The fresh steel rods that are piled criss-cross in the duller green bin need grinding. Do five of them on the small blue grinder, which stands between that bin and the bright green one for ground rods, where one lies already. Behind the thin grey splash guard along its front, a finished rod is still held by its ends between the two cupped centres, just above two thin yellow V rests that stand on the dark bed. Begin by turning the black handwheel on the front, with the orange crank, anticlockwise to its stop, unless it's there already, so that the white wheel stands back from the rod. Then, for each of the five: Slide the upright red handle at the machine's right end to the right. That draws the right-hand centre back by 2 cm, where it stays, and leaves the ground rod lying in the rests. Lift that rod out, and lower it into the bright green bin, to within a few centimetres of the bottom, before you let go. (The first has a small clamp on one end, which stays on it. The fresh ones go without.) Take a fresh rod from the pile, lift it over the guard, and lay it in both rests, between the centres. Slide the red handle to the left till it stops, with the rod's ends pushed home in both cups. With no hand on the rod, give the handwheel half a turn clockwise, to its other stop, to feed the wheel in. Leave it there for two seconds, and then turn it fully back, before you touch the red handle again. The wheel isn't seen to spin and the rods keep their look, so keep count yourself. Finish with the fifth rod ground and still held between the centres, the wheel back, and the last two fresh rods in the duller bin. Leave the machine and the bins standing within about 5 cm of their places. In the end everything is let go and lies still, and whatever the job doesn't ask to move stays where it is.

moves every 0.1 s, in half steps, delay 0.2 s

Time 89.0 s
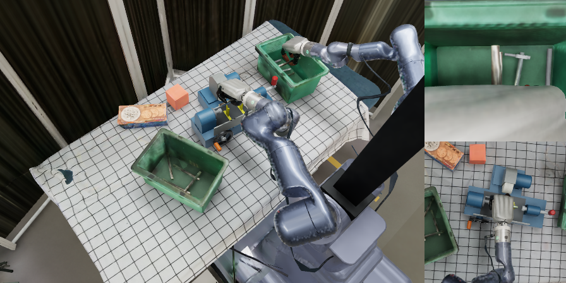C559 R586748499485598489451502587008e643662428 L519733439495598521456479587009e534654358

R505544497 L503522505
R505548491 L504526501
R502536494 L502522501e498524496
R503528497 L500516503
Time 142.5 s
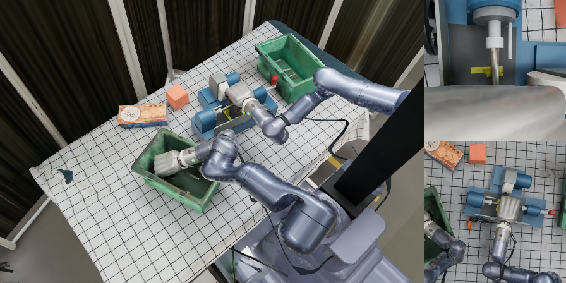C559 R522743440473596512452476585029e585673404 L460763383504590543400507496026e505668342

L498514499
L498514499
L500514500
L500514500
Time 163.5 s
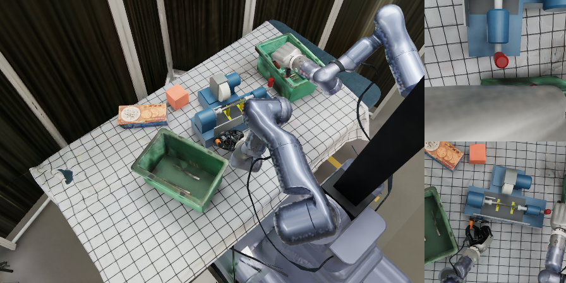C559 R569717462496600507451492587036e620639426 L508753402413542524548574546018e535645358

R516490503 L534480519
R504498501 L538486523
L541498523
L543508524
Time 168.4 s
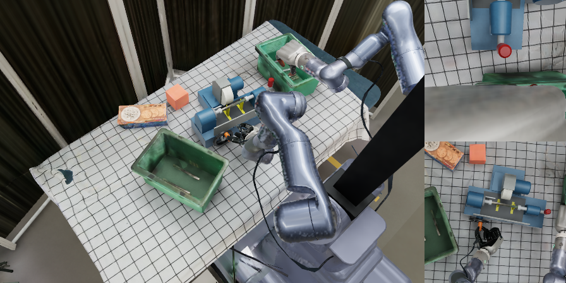C559 R572716462496600507451492587036e623637426 L514749406413543525549573547018e540642359

L463526481
L484518491
L491516495
L491518495
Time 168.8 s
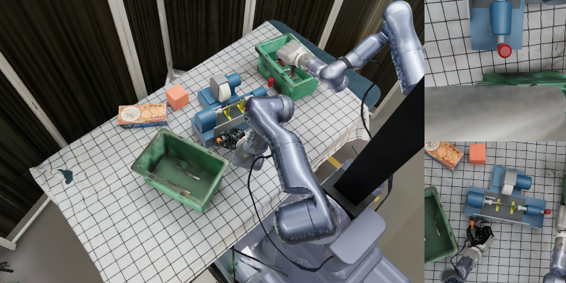C559 R572716462496600507451492587036e623637426 L508753402413542524548574546018e535645358

L493518496
L494512498
L496512499
L497514500
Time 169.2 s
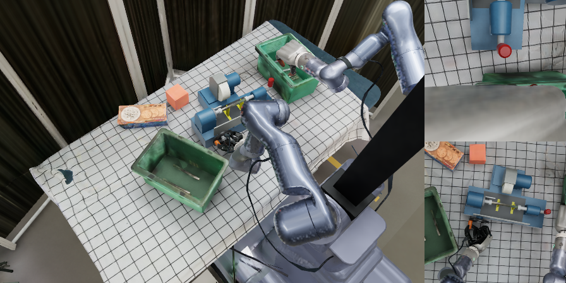C559 R572716462496600507451492587036e623637426 L507756401413542524548574546018e533648358

L498514499
L498512499
L500508500
L500504500
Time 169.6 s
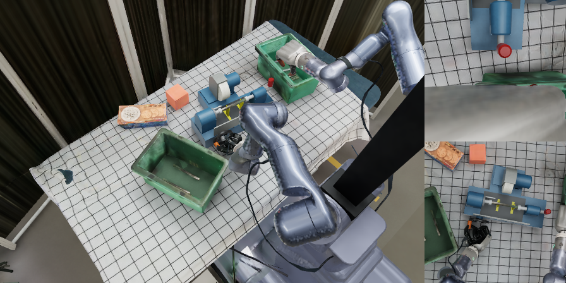C559 R572716462496600507451492587036e623637426 L506758401413542524549574546018e533651358

hold
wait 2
L500502500498500499528
L499502502500500500528
L499502502500500500515
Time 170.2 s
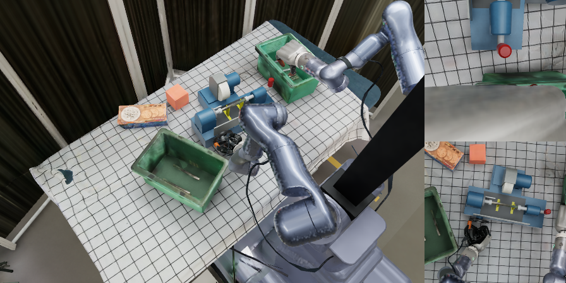C559 R572716462496600507451492587036e623637426 L506759401413542524549574546019e533651358

L500500500500500500505
hold
hold
hold
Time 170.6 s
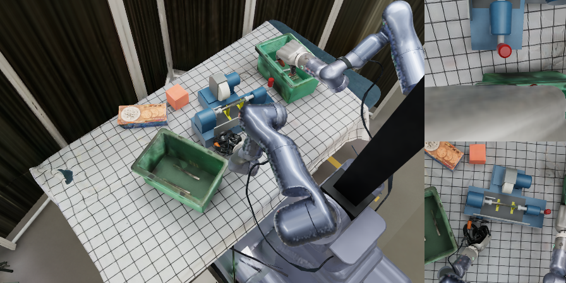C559 R572716462496600507451492587036e623637426 L506759401413542524548574547033e533651358

L511494496
L522490493
L536470484
L542452470
L530440463
L517436459
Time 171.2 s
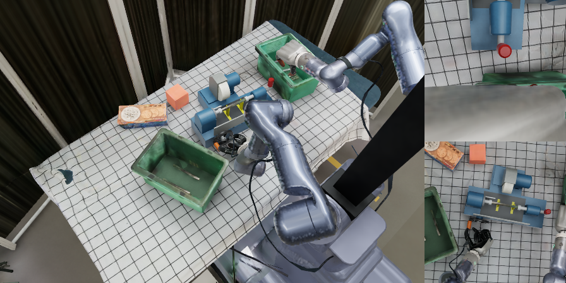C559 R572716462496600507451492587036e623637426 L511755398412542523548574546033e536647359

L508452470
L504468480
L501484490
L498494499
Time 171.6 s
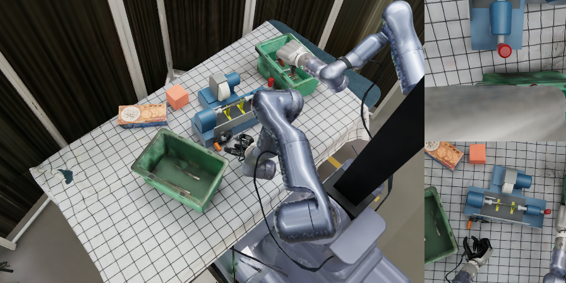C559 R572716462496600507451492587036e623637426 L515744390413543523549574546033e539639358

hold
hold
hold
hold
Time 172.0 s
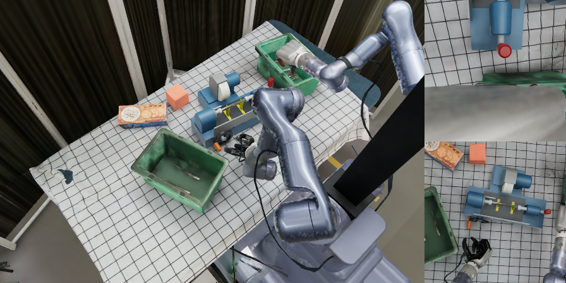C559 R572716462496600507451492587036e623637426 L514743390413543523549574547034e539637358

hold
hold
hold
hold
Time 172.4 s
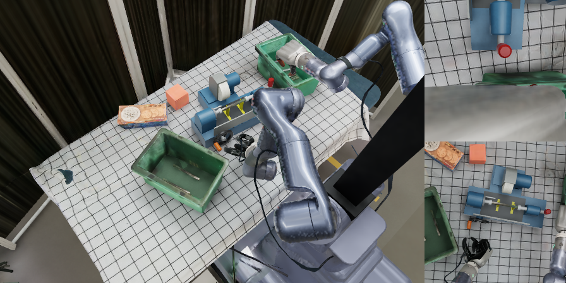C559 R572716462496600507451492587036e623637426 L514743390413543523548574547034e539637358

hold
hold
hold
hold
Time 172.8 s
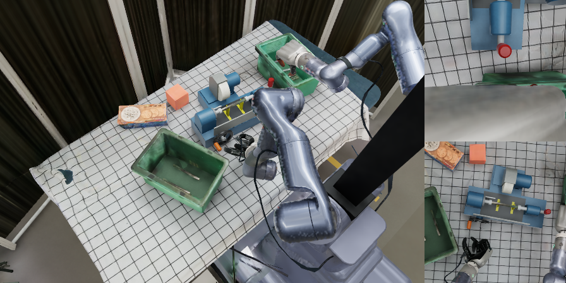C559 R572716462496600507451492587036e623637426 L514743390413543523548574547034e539637358

hold
hold
hold
hold
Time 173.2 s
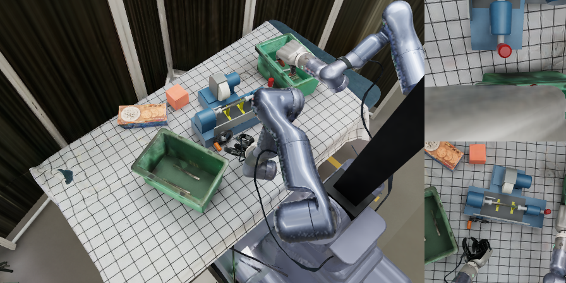C559 R572716462496600507451492587036e623637426 L514743390413543523548574547034e539637358

done
